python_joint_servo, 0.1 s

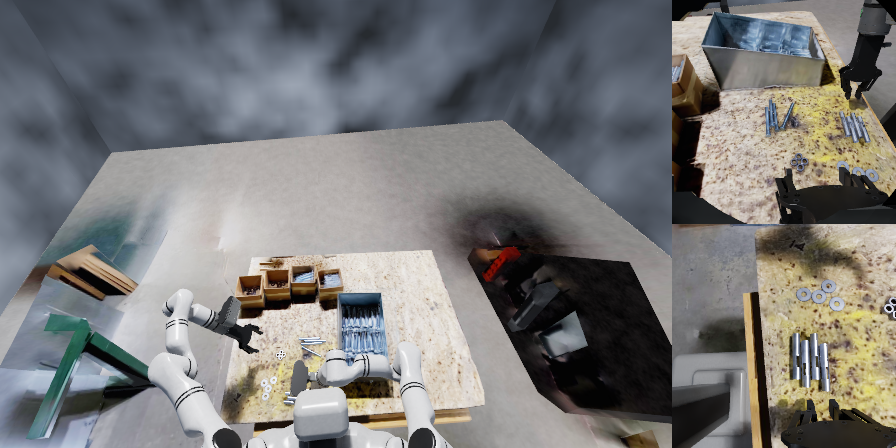R joints 65 111 -129 -100 -122 -88 186, 213 61 61, 1 26 -97, 100 -4 0, 21. L joints -52 -71 101 22 80 104 -68, 365 268 147, -4 -61 -79, -100 6 1, 62. Camera -56 -18 1224, 69 -1 -72, -1 -100 0
right.servo_j([1.141, 1.942, -2.246, -1.750, -2.136, -1.542, 3.242])
right.gripper.move(0.021)
left.servo_j([-0.911, -1.243, 1.771, 0.380, 1.405, 1.824, -1.194])
left.gripper.move(0.062)

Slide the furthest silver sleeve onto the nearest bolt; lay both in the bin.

right.servo_j([1.134, 1.970, -2.270, -1.665, -2.166, -1.488, 3.207])
